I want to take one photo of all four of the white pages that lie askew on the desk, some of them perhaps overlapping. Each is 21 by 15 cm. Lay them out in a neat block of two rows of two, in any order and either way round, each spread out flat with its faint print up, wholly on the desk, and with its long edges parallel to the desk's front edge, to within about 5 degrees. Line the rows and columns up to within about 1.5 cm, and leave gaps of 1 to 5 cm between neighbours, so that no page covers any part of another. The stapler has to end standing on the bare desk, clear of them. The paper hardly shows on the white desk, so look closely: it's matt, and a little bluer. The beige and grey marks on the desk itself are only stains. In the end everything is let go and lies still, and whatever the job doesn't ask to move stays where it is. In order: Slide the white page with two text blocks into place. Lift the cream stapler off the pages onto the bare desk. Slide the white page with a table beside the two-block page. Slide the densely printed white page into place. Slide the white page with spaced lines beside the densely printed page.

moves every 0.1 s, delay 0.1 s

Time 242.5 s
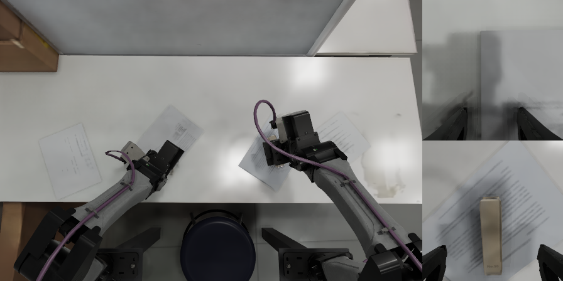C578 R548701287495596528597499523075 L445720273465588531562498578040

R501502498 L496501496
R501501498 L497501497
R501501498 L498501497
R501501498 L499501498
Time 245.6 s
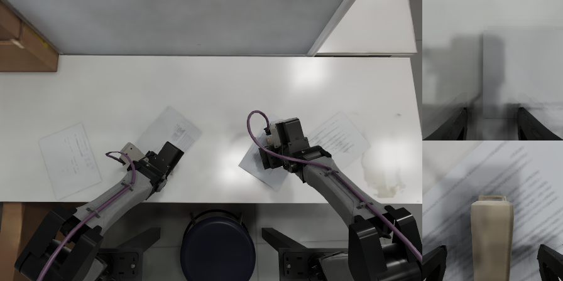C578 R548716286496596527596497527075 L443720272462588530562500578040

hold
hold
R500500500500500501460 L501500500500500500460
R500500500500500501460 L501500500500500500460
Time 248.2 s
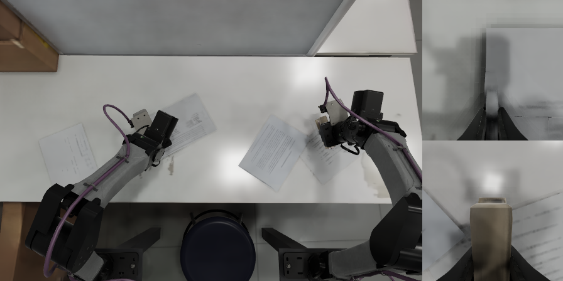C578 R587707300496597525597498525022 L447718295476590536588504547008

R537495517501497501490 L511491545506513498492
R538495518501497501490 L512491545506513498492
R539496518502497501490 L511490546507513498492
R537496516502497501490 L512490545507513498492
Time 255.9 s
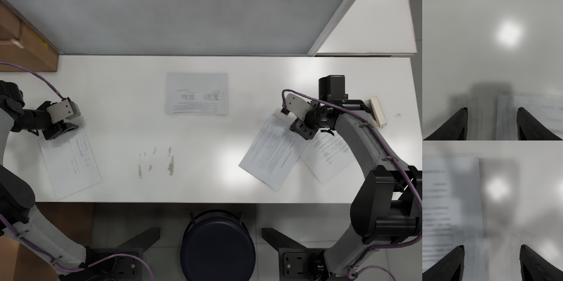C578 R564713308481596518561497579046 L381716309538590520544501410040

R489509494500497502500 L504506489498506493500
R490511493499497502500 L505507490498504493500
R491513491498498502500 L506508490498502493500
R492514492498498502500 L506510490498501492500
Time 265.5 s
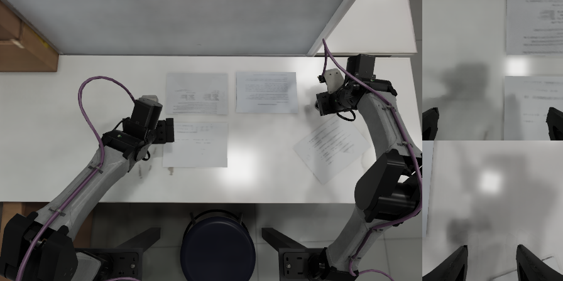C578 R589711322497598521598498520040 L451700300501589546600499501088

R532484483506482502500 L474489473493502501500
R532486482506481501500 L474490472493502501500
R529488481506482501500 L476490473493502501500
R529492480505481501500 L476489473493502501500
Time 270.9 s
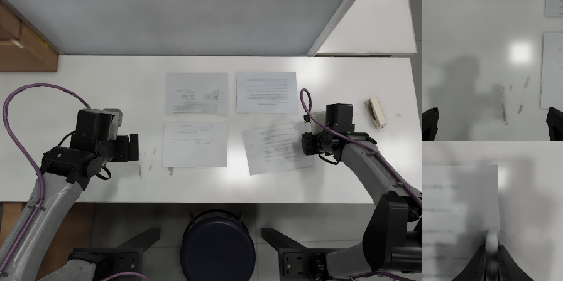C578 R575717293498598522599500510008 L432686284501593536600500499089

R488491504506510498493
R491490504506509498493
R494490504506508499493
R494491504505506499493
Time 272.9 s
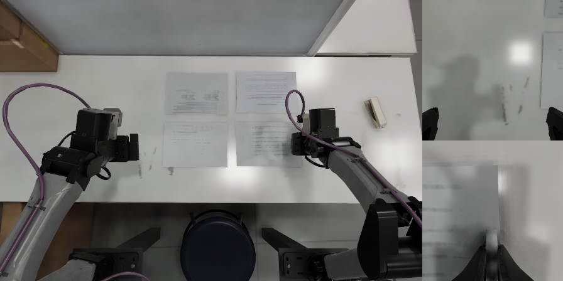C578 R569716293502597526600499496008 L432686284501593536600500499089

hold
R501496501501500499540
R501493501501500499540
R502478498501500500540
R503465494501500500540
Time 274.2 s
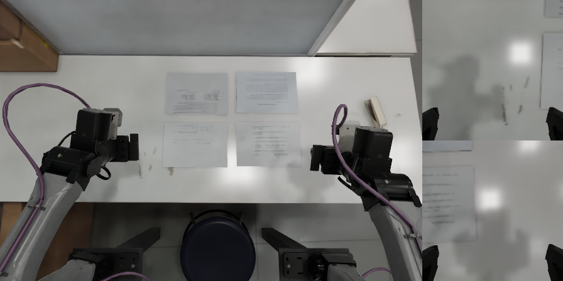C578 R579682279506591542600497493089 L432686284501593536600500499089

R499504482494496502500
R498507488494496502500
R497508492495497502500
R497507494496497502500
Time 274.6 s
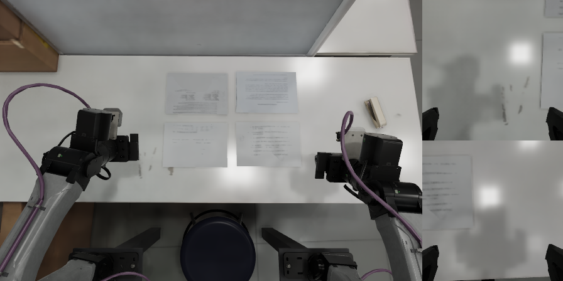C578 R580681275506592539600496494089 L432686284501593536600500499089

R498506496497498502500
R498506496497498502500
R498506497497498502500
R498505498498498501500
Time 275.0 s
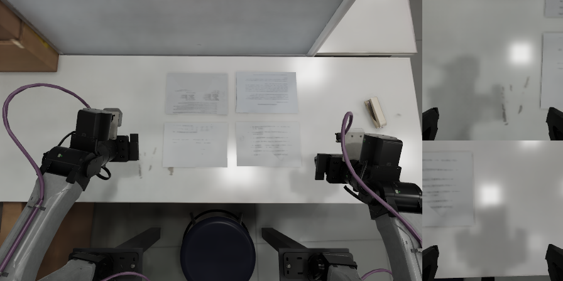C578 R579681274505592539600497495089 L432686284501593536600500499089

R499504499
R500504499
R500502500
hold
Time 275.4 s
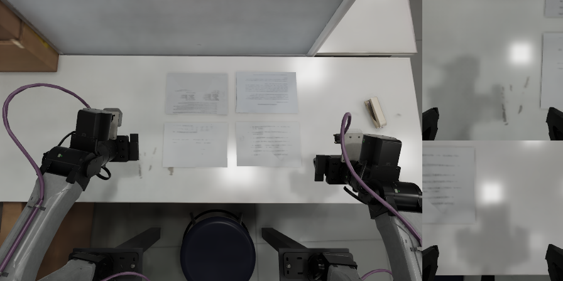C578 R579682273503593537600498497089 L432686284501593536600500499089

hold
hold
hold
hold
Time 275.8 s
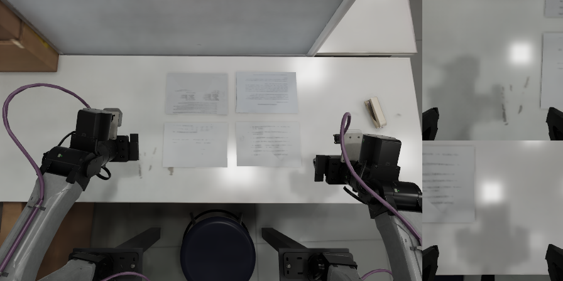C578 R579682273503593537600498497089 L432686284501593536600500499089

hold
hold
hold
hold
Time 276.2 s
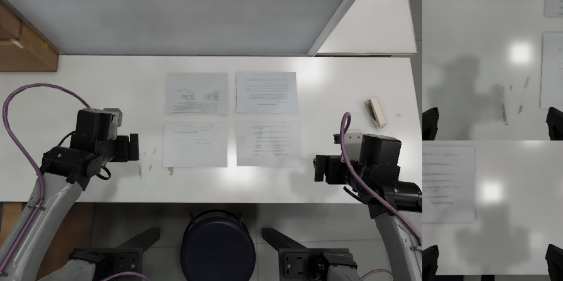C578 R579682273503593537600498497089 L432686284501593536600500499089

hold
hold
hold
hold
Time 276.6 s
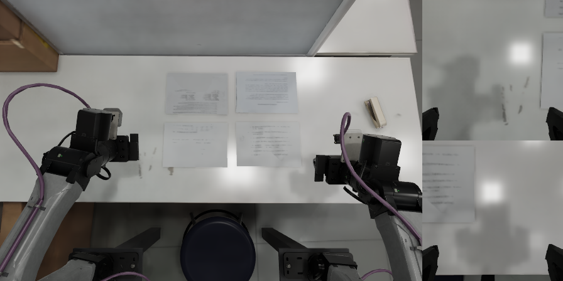C578 R579682273503593537600498497089 L432686284501593536600500499089

done
